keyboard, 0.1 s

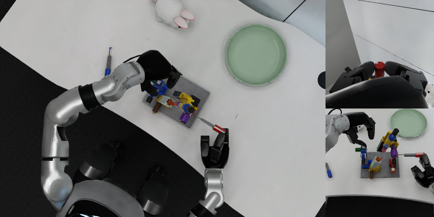R 170 1252 24, 4 -65 76, 35 72 59, 15, tips -9 63 132, -10 88 130, -47 33 64. L -1 1172 142, 15 86 -48, 90 9 44, 29, tips 6 62 125, 8 100 132, 44 39 55. Camera 1392, 0 100 7, 100 0 0

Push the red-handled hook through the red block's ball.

R> a2 f1 w1 x15 L> z6
